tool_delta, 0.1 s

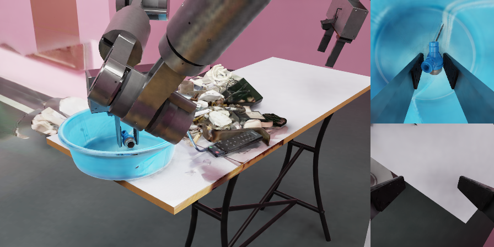R 423 321 1240, -22 96 19, 4 -18 98, 94. L -133 435 894, -3 100 8, 94 0 35, 32. Camera 467, 0 40 92, 100 0 0

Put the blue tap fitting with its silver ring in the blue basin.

R500500500500500500499 L500500500500501500468
